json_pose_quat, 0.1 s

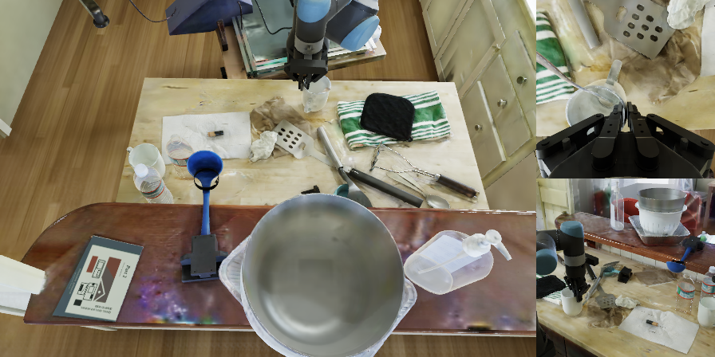R 245 -25 96, 0 0 -100, -6 -100 0, 6. Camera 989 -115 935, -45 -1 -89, -2 100 0
{"arm": {"position": [0.245, -0.025, 0.096], "rotation": [0.002, -1.000, 0.028, 0.001], "gripper": 0.006}}

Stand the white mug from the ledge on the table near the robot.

{"arm": {"position": [0.245, -0.025, 0.095], "gripper": 0.023}}
